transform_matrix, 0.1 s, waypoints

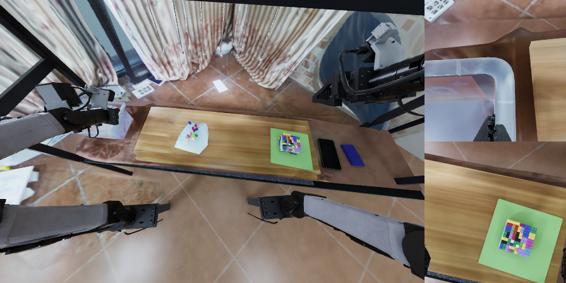R 282 -347 314, 48 2 -88, 4 -100 0, 94. L 420 387 108, 70 -7 -71, -19 -98 -9, 2. Camera 59 -1 550, 41 -4 -91, -6 -100 2
right matrix: 0.875 0.036 0.483 0.282 0.029 -0.999 0.022 -0.347 0.483 -0.005 -0.875 0.314; gripper: 0.094
left matrix: 0.685 -0.190 0.703 0.420 -0.194 -0.978 -0.074 0.387 0.702 -0.086 -0.707 0.108; gripper: 0.002

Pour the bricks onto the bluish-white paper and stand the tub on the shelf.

right matrix: 0.875 0.036 0.483 0.282 0.029 -0.999 0.022 -0.347 0.484 -0.005 -0.875 0.314
left matrix: 0.708 -0.197 0.678 0.419 -0.177 -0.979 -0.101 0.390 0.684 -0.049 -0.728 0.078; gripper: 0.000
